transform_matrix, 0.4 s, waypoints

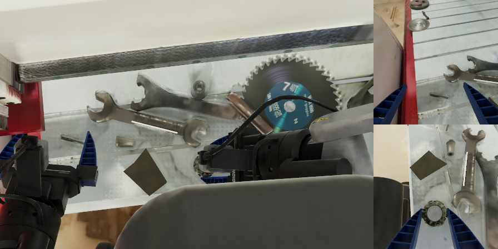R 190 -35 22, 6 64 -77, 100 -10 0, 43. L 251 223 100, 82 -12 -57, -15 -99 -1, 102. Camera 133 11 903, 15 -1 -99, -8 -100 0
right matrix: 0.076 0.995 0.060 0.190 0.766 -0.097 0.635 -0.035 0.638 -0.003 -0.770 0.022; gripper: 0.043
left matrix: 0.560 -0.146 0.815 0.251 -0.090 -0.989 -0.116 0.223 0.823 -0.009 -0.567 0.100; gripper: 0.102

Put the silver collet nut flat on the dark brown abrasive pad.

right matrix: 0.071 0.996 0.061 0.187 0.762 -0.093 0.641 0.040 0.644 0.001 -0.765 0.043; gripper: 0.033
